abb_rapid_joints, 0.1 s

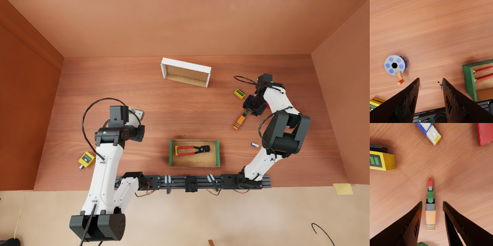R joints -12 116 83 -56 0 26, 367 -327 40, 0 0 -100, -62 -79 0, 39. L joints 0 63 52 -60 5 15, 234 239 149, 33 -8 -94, -25 -97 0, 42. Camera 39 25 878, 30 0 -95, -1 -100 0
T_ROB_R: MoveAbsJ [-11.6,115.9,82.8,-56.5,-0.3,25.9], vmax, fine, tool0;
T_ROB_R: g_MoveTo 39.2;
T_ROB_L: MoveAbsJ [0.1,63.3,52.5,-59.6,5.3,15.0], vmax, fine, tool0;
T_ROB_L: g_MoveTo 42.2;

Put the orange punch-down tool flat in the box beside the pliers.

T_ROB_R: MoveAbsJ [-11.7,117.0,79.8,-53.6,-0.5,26.2], vmax, fine, tool0;
T_ROB_R: g_MoveTo 40.0;
T_ROB_L: g_MoveTo 41.2;
